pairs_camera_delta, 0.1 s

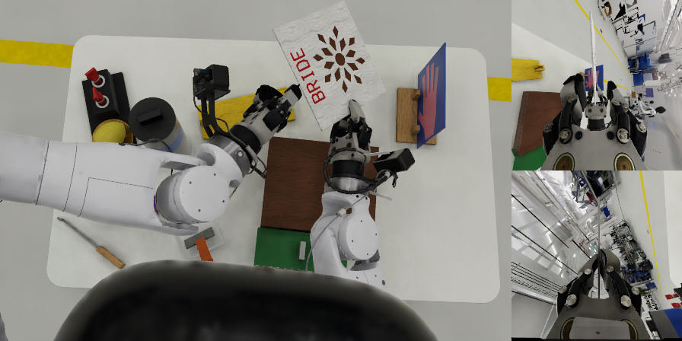R 175 -119 890, 11 -96 24, -52 15 84, 3. L 50 -123 805, 58 -66 48, 53 -14 -84, 38. Camera 1092, 0 -20 -98

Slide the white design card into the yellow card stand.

R: position x=+1 y=-1 z=-1 rotation rx=+0.1 ry=-0.1 rz=+0.3 grip=-3 | L: position x=+0 y=-1 z=+1 rotation rx=-0.1 ry=+0.0 rz=+0.1 grip=-1
